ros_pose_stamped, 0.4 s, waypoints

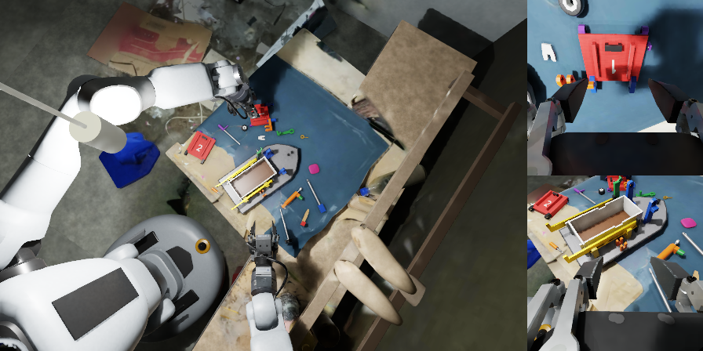R 442 -73 134, 45 63 -63, 81 -58 1, 59. L 688 306 45, 29 -14 -95, 44 90 0, 73. Camera 463 -40 1087, 8 11 -99, 81 -59 0
right_pose: {position: {x: 0.4421, y: -0.0734, z: 0.1342}, orientation: {x: -0.802, y: -0.415, z: -0.383, w: 0.194}}
right_gripper: {position: 0.0590}
left_pose: {position: {x: 0.6883, y: 0.3060, z: 0.0450}, orientation: {x: 0.223, y: 0.961, z: -0.037, w: 0.162}}
left_gripper: {position: 0.0735}

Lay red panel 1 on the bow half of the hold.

right_pose: {position: {x: 0.4420, y: -0.0734, z: 0.1340}, orientation: {x: -0.802, y: -0.416, z: -0.384, w: 0.194}}
right_gripper: {position: 0.0593}
left_pose: {position: {x: 0.6882, y: 0.3026, z: 0.0425}, orientation: {x: 0.225, y: 0.960, z: -0.040, w: 0.161}}
left_gripper: {position: 0.0746}
